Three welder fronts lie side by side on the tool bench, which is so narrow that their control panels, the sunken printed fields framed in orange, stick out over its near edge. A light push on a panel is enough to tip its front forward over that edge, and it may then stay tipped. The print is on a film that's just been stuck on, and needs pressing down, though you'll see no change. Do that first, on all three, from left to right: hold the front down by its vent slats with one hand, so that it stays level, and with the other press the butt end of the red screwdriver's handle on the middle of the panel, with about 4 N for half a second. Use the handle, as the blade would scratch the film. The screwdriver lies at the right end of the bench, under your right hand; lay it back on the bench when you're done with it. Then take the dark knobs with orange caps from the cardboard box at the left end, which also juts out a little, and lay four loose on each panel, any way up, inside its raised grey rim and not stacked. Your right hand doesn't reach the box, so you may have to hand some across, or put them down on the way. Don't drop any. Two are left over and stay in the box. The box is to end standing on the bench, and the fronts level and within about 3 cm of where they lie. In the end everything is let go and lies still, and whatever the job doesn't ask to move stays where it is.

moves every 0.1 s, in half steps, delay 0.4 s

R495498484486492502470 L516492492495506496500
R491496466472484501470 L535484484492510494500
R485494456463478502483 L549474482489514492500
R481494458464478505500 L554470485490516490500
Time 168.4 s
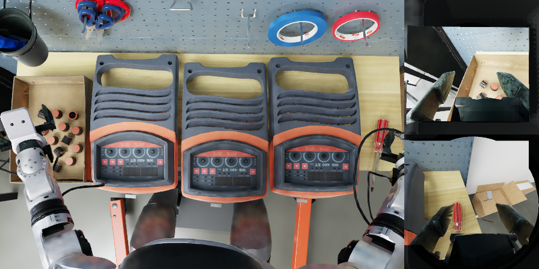C584 R616691273540557572592476468082e569642212 L398686286457546578590532531082e442645216

R481496456462478507500 L554470485490516490500
R479496454462480507500 L553472482490516490500
R480496453461480506500 L553474482488516489500
R482496451461480506500 L553476480488516489500
R486496449461480506500 L554482478487516490500
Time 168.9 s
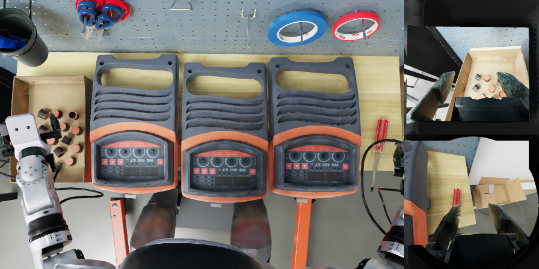C584 R615690265531572562595471487052e573638207 L405683281465554577593531521082e442645209

R486496449461480506500 L555486476487518490500
R491500466466446485500 L555492476487518490500
R496502482472412467500 L556496475486518489500
R498502496476386455500 L556498475486516489500
R498502499479380452500 L555498474486516489500
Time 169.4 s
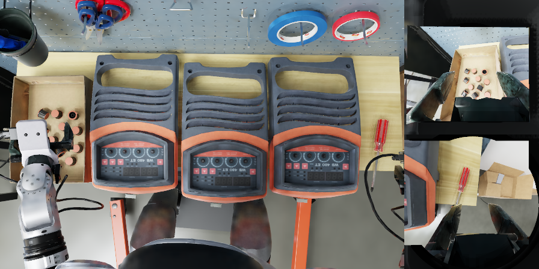C584 R611688253518590540596475515052e578629203 L418679276479564574597525505082e440642201

R500504497477380450500 L556498472486516489500
R500504493476380452500 L554500471486518489500
R502506491476380452500 L557500470484518491500
R502506487476380452500 L556500469484518491500
R502506487474380451500 L556500469484518491500
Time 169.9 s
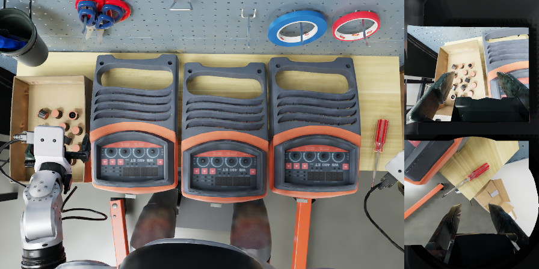C584 R611687251517592537544460580052e582621203 L429678271493572569598518491082e439640198

R505506484473382450500 L554502468486518489500
R503522480477410460500 L556502469486516489500
R504536475484438471500 L556502469484516491500
R507530480492470484500 L540500477488512493500
R509524484494478485500 L533500480489510494500
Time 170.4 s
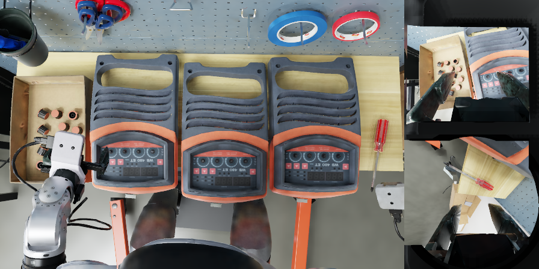C584 R611687253516591538455472585052e584615207 L440678266505578562597511478082e439638197

R510520487495480486500 L529500482492510494500
R508522489495478486500 L532502481492510494500
R510516490496484489500 L526502485494508495500
R510516490496486489500 L516502489495504496500
R508516489497486490500 L509500494
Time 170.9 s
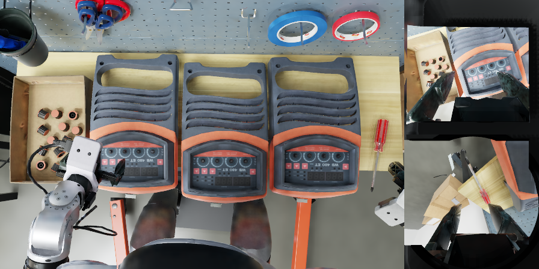C584 R610692251515592537421489561052e584617209 L449678261515583554595503468082e438638197

R508516489497486490500 L505500496e489490502
R508514489496486489500 L505500496e487490500
R510514490496486489500 L505500496
R510510490498490493500 L502502497
R512506491499496494500 L501502496
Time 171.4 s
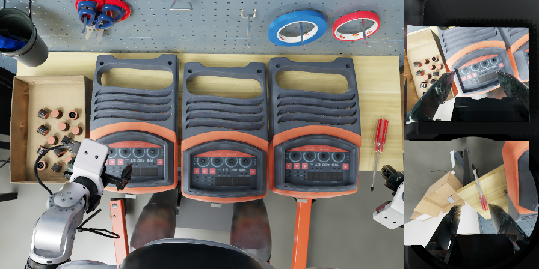C584 R609696250515592537413495549052e583620210 L452678259519584551594500465082e438638197

R512502491 L498502496
R509500494 L498502496
R510500493 L498502496
R510500493 L498502496
R510500493 L500502497
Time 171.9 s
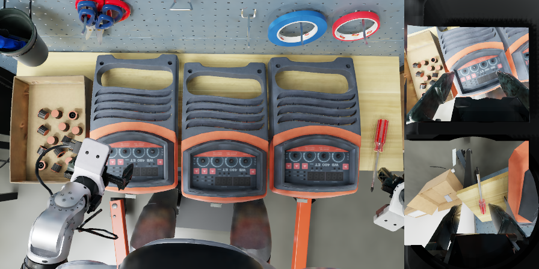C584 R609698250515592537409499541052e583622210 L453678259520584551593500464082e437637197

R510500493 L498504496
R510500493 L498504496
R510500493 L498502496
R510500493 L501502496
R510500493 L500502497
R509500494 L501502496
R505500496 L499502494
R505500496 L499502494
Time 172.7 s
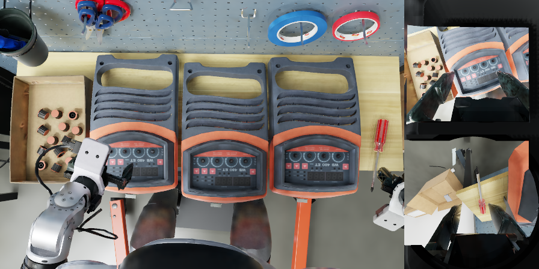C584 R609698250515592537409499541052e583622210 L453678259520584551593500464082e437637197

R504500498 L501502496
R504500498
R504500498
R504500498 L500502497
R504500498 L501502496
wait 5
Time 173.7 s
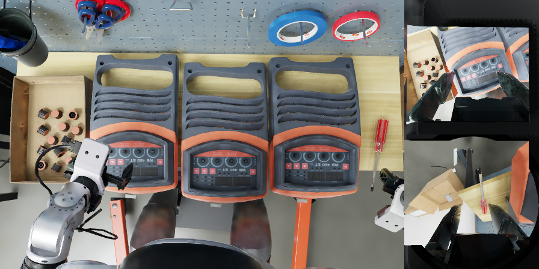C584 R610698249516592537409500541052e583622210 L453678259520584551593500464082e437637197

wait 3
R494524495497502500500
R490544493496504502500
R491550488494506501500
R501534486494504498500
R503526492496502499500
R504524501497502500500
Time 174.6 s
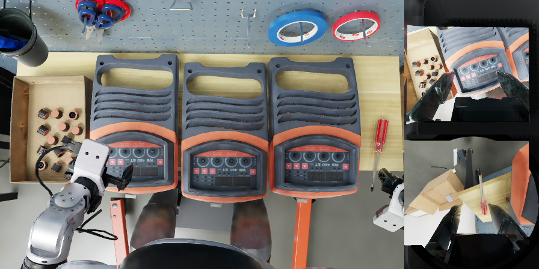C584 R609702249516592536410499543052e582624211 L453678258520584550593500464082e437637197

R504524501
R505516494494502501500
R505514494493502500500
R502514497
R502516497
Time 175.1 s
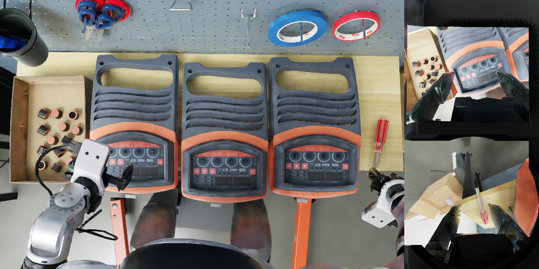C584 R608709249516592534411499545052e578631214 L453678258520584550593500464082e437637197

R504514495497502500500
R505512496
R505508496
R505502496
R504500495497500498460
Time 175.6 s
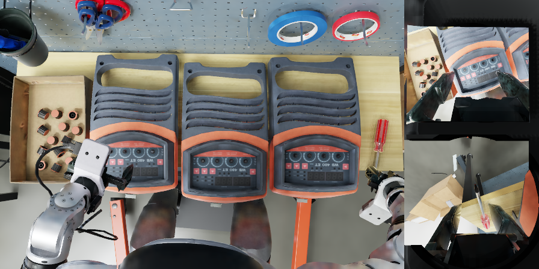C584 R608712250516593532411499546052e576634218 L453678258520584550593500464082e437637197

R500500497497498500460
R501500498497500500463
R502500497498500499482
R501500496498500499494
R497500500500498500495
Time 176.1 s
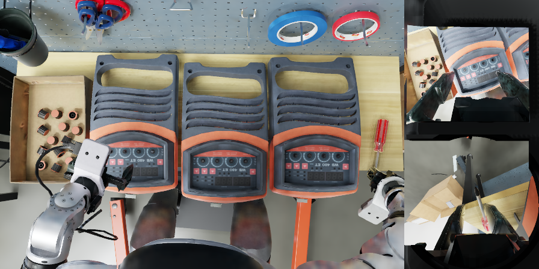C584 R608713250516594532412499547018e574636220 L453678258520584550593500464082e437637197

R499500502500500500495
R500500500500500500495
hold
hold
hold
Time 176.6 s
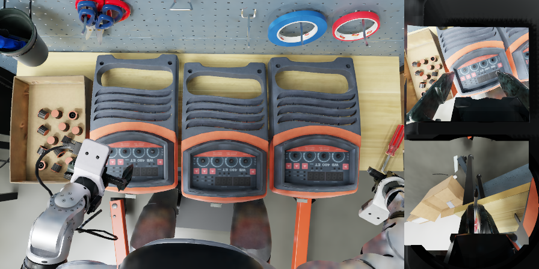C584 R609713249517594531411500546005e574636220 L453678258520584550593500464082e437637197

hold
R503494500
R504488501
R505478504
R510470507
R513456510
R514446511
R501432516501504516495
R485424524498508529495
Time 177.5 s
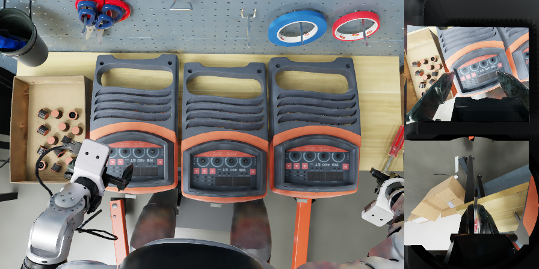C584 R610710249517594530411501546005e577632218 L453678258520584551593500464082e437637197

R479438522497508530495 Le489492504
R476438519496508535495 Le488490503
R478430519497510538495
R489434512494510531495
R488438503492510531495 L496502499
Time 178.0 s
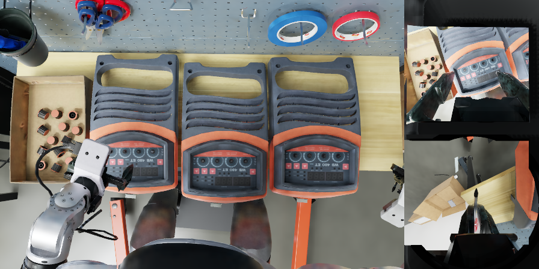C584 R612696251509596528413494549005e582622217 L453678259519584551594500465082e436636197

R486432502490508533495 L496502499
R494438498491508526495
R486446489485512526495
R469446492484512535495
R476458495488510526495 L497502500
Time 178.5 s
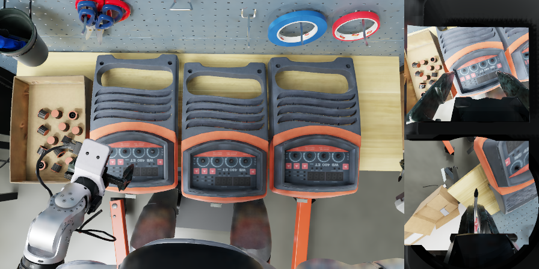C584 R607681258484595528420471552005e582616225 L453678259520584551593499464082e435635197

R472470487483508522495
R455474494485508526495 Le489490504
R447472508490508527495 Le488490503
R436478512491508528495
R427478518493508530495
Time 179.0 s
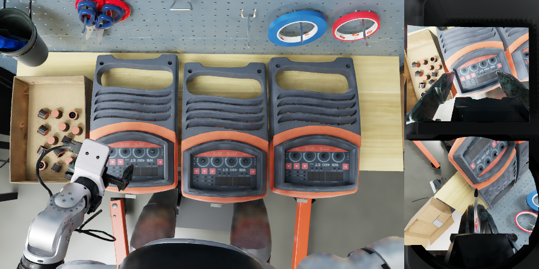C584 R601670259466591524430459559005e580613235 L453678259520584551593499464082e435635197

R423478522497508530495
R418478523497506530495
R415476526500508533495
R418474529500508533495
R417474528500508533495
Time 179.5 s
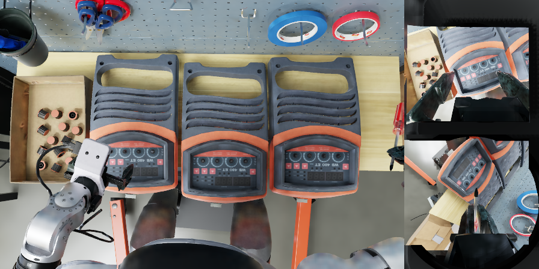C584 R589667260452585519442452566005e580610234 L453678259520584551593500464082e434634197

R414476525498508533495
R421478526498510533495 Le490490503
R418478526498510533495 L499504512500502500460e488492513
R419476524498510533495 L499506524502504497460
R422476524499510532495 L500508527502504497460
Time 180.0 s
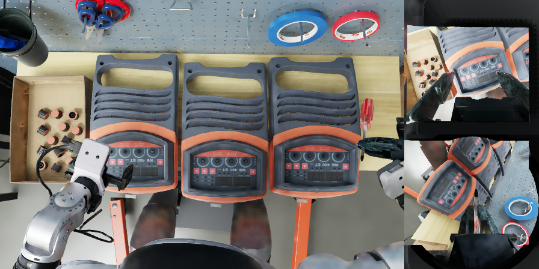C584 R571663264435574519457444571005e581607232 L453678259520584551593500464082e433634198

R422478524498510533495 L498508529504504498460
R420474527498510533495 L497508530504506498465
R424474525499508532495 L494508531506504499482
R419474522497508530495 L494508531506504499500
R415474516496508529495 L498506533506506499500
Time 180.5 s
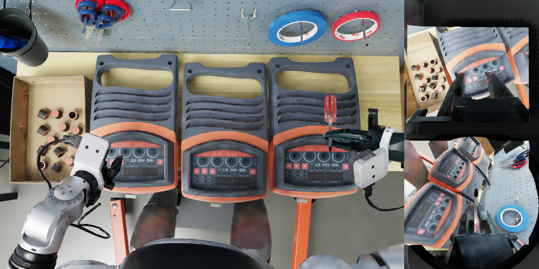C584 R556660267423561520472440575005e582605231 L453679262522584551593499463027e432633201

R418474513495506526495 L496506532503506500500
R418476506490504520495 L496506532503506500500
R413478502486504515495 L495508534506504499500
R418478499486504512495 L494506531506504499500
R419484492483504510495 L495506534506504499500
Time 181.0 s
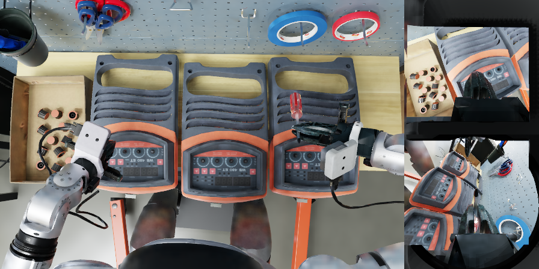C584 R540657270414546523490440579005e581605232 L452681268525582552591498459000e431634205

R417482488483502510495 L495506536506506499500
R420482487484502511495 L495506534506506499500
R417480488484502511495 L493506532504506501500
R413478490484502511495 L494504535506506499500
R417478488487500510495 L495504534506504499500
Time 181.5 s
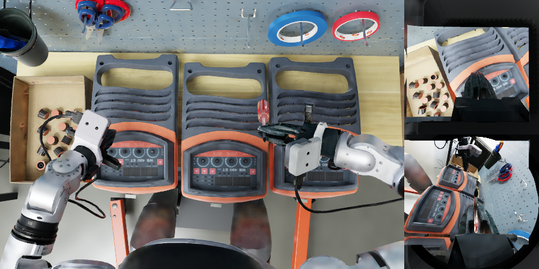C584 R524655269412542521497449586005e581604234 L452683274528580553590497456000e430635210

R418478486487502510495 L495506534507504500500
R415476486484502511495 L495506536507506500500
R420476487487502510495 L496504535506506499500
R420476487486502509495 L498508529506506499500
R416476485484502511495 L498510526506504499500
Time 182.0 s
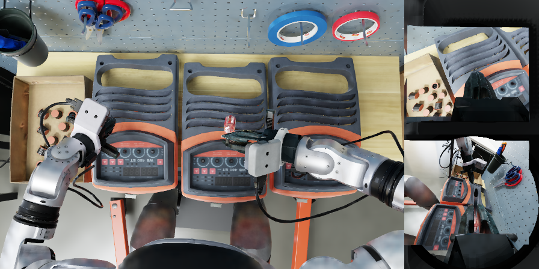C584 R506655265410541517501463593005e577607240 L451686281531578554588498452000e431636216

R421476486486502512495 L499510524506504499500
R422476487487502510495 L500508520
R420474487484502511495 L501510516
R422474487484502511495 L502508514
R424474491486504509495 L502506514
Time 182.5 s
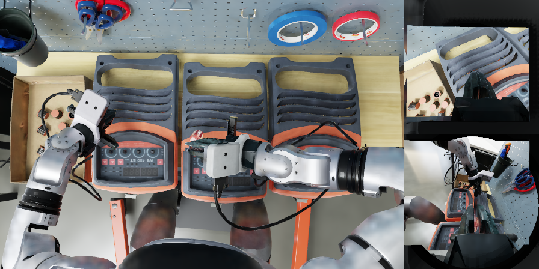C584 R491654261409539514504475597005e570611248 L450688286533577554586498450000e432637220

R420474490486504512495 L500506513
R421474488486502512495 L502506511
R434478495489504512495 L502508511
R445482496490504510495 L504506511
R451484496491502508495 L504506511
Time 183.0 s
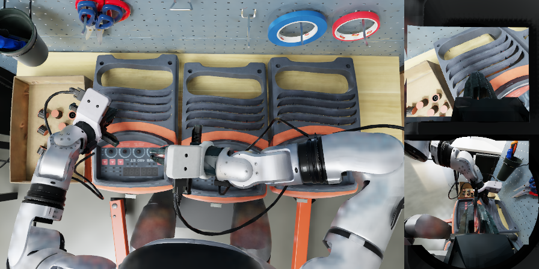C584 R473652256407537509506491599005e558617256 L450692287534577554586498449000e433638222

R458482496493502510495 L504508505
R471480498498500509495 L503506502
R480484500501500508495 L503510500
R484486498501500508495 L501512498
R485490496501498508495 L501514498
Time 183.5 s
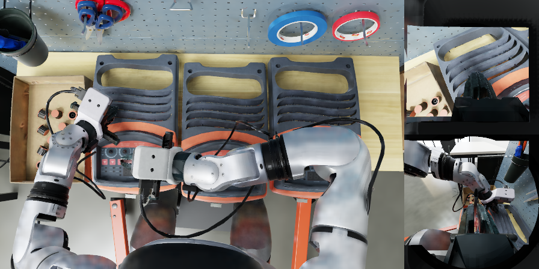C584 R463653255407535508509500600005e548622258 L450693289534575556586499449000e434639223

R485490496503498510495 L502516494
R485492496504496508495 L502518494
R483492492504496508495 L503518492494500501500
R485486494504496508495 L502518491494498501500
R486480495503496510495 L501516488492498501500
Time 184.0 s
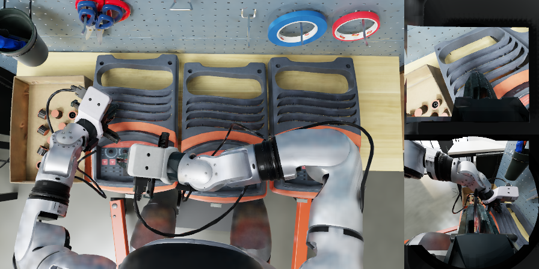C584 R461656256407536510511502599005e546624258 L450693290535574558586500448000e435639223

R486474495503496510495 L501516488492500501500
R488474493503496510495 L502518487490500500500
R489474494502496507495 L501518488492498501500
R488474493501496508495 L500516487492498501500
R488474493501496508495 L502516487492500501500
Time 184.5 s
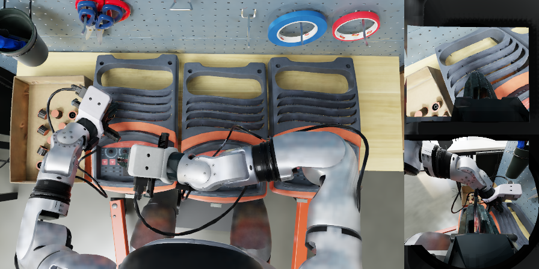C584 R461658256407535510511501599005e545626257 L450693291535573559586501448000e435640224

R488474493503496510495 L502516487492500501500
R488474493503498510495 L501518486492498501500
R488474493503498510495 L501518486492498501500
R486474495501496508495 L501518486492500501500
R488474493501496508495 L501518486492500501500
R486474495502496507495 L501516486492500501500
R486474495504498508495 L501516486492498501500
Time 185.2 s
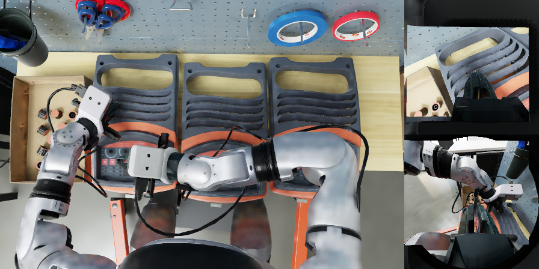C584 R461658255407535510511501599005e546626257 L450693291535573559585501448000e435640224

R488474496504498508495 L501516486492498501500
R486472495501496508495 L501518486490498500500
R488472493501496508495 L501518486490500500500
R488474493501496508495 L502518484490500500500
R486472495503496510495 L501516486492498501500
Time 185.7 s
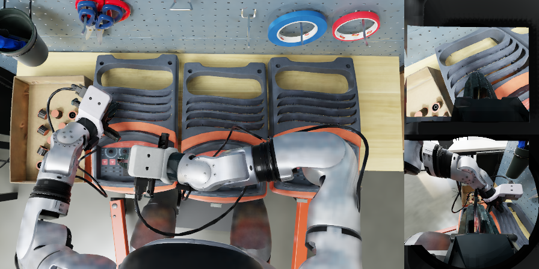C584 R461658256407536510511501599005e546626257 L450693291535573559585501448000e435640224

R486472495503496510495 L501516486492498501500
R486472495501496508495 L501518486492498501500
R486472495501498508495 L502518484490498500500
R488472496503498510495 L501518486490498500500
R488472496503498510495 L501518486490498500500
R486472495503496510495 L502518484490500500500
R486472495503496510495 L502518484492500501500
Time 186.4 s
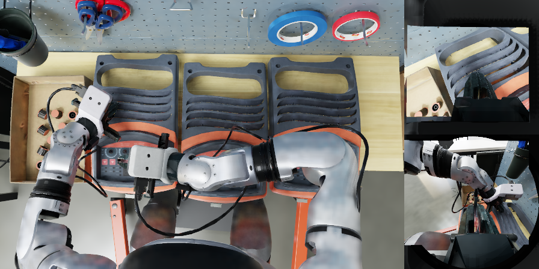C584 R461659255407536510511501599005e546626257 L450693291535573559585501448000e435640224

R486472495503496510495 L501516486492498501500
R486474495503498510495 L500516487492498501500
R486478495503498510495 L501518486490498500500
R487482498503498510495 L502518484490500500500
R487484498504496508495 L501518486490498500500
R488484496502496507495 L501516486492498501500
R488484493501496508495 L501516486492498501500
R486484492503496510495 L501518486492500501500
R485486494503496510495 L502518484489500502500
R486484495503496510495 L501518486490498500500
R486484495503496510495 L501518486492498501500
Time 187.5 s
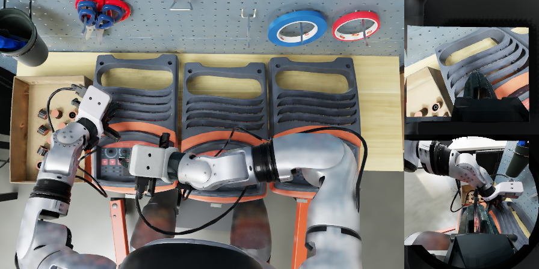C584 R461660256407536510511501599005e546627256 L450693291535573559585501448000e435640224

R489486494502496507495 L501518486492498501500
R489490494504498505495 L501516486492498501500
R500500500500500500495 L501518486490498500500
L501518486490498500500
L502518484490500500500
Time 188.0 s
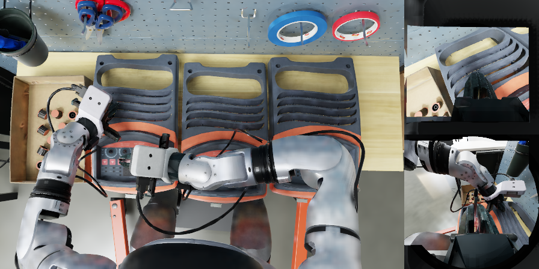C584 R460661256407534510511501599005e545629255 L450693291535573559585501448000e435640224

R497498498 L504516485492500501500
L501516486492498501500
L500518487492498501500
L501518486490498500500
L502518484490500500500
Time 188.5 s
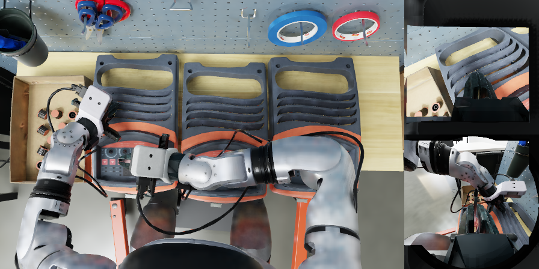C584 R460661255406533510511501599005e545629255 L450693291535573559585501448000e435640224

L501516486490500500500
L501516486492498501500
L501516486492498501500
L500516487492498501500
L502518484490500500500
L502518484490500500500
L501518486492498501500
L501516486492498501500
L501516486492498501500
L502518484490500500500
L501518486490500500500
L501518486490498500500
L501516486492498501500
R498476499 L501516486492498501500
R498454499 L501518486490498500500
R502436497 L501496488490500500500
R498420496500500510495 L502474491489500502500
R524430491500500510495 L525462494492504501500
R550444487500502510495 L549454502498508499500
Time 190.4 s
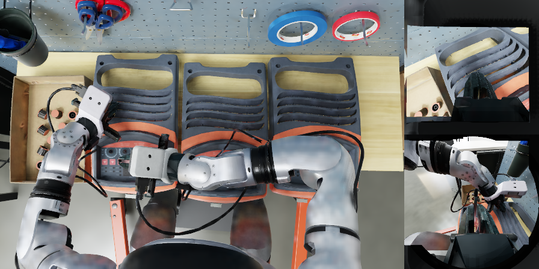C584 R461661255407536509510501599005e546628255 L450693291535573559585501448000e435639224

R540456487500500510495 L544462508504506498500
R537464480502498511495 L552476504503508500500
R548472483502500511495 L566484502503512500500
R550476487503502510495 L569488502503514500500
R547476480502498511495 L573490500503514500500
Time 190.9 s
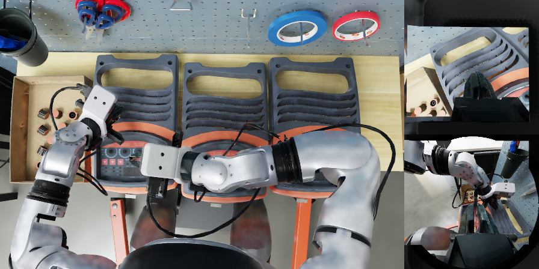C584 R469653256408538512513501599005e553622256 L455690288536577553584498446000e434638223

R553476480503498512495 L578490499504514501500
R549478484504498511495 L571490498504514501500
R546476479503496512495 L570490500504514501500
R553476480503498512495 L576490499504516501500
R548480483503500510495 L570488500504514501500
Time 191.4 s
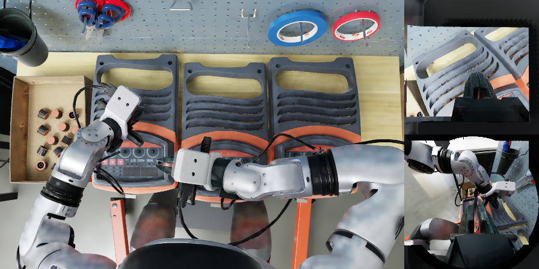C584 R482652254409538515517501599005e566620250 L468688287540577550580497439000e437640225

R546476479504496511495 L570490497504514501500
R551476478503496512495 L577490498504514501500
R549480484503498510495 L571490498504514501500
R545482484503498512495 L570492497504516501500
R546488485504498511495 L568496496503516502500
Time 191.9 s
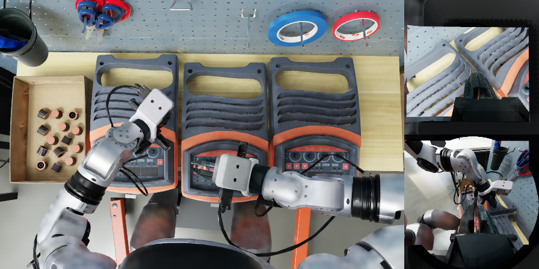C584 R497652252409536518520501598005e578613237 L484688284545577545573497431000e443644229

R550490487503500510495 L567498498502514501500
R524486491503498510495 L542498501503508502500
R510496493503498510495 L525510504504506501500
R503508492502496507495 L521516506
R505514494502498507495 L525516506
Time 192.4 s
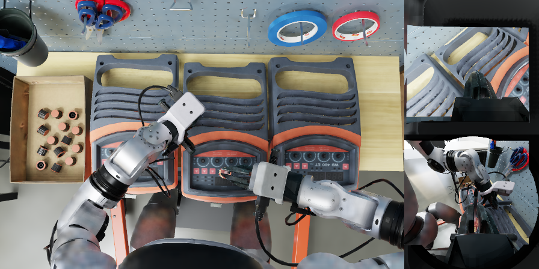C584 R510652250409536521522501597005e583607227 L498688283550576541566497425000e449646232

R502506497502498507495 L522506507
R498502496502498507495 L514504508
R495502496501498506495 L511504508
R495504494 L511508508
R495506496 L508512503
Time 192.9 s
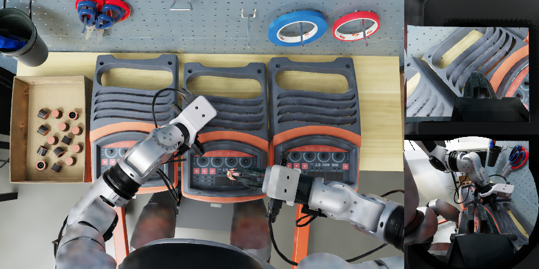C584 R514655249408534520522501598005e583607225 L502693282550577539564498423000e453647233

R495506496502500507495 L506518499
R495504496502500507495 L502520497
R497498498 L502518494496502505500
R497492498 L498518489494502505500
R495490496 L497518488492502507500
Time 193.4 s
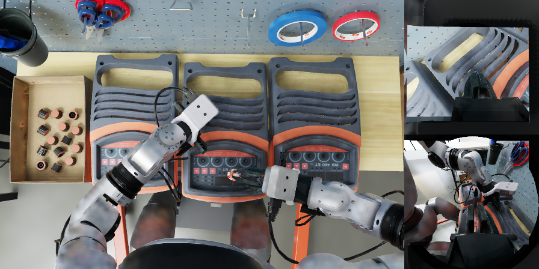C584 R514659249408534520521501598005e583609226 L504693284552574543564500423000e454647233

R494488495501498506495 L497516488492502507500
R494488495 L496518485492502507500
R494488495 L496516485492502507500
R494488495501498506495 L496516485492502507500
R494488495501498506495 L496516485492502507500
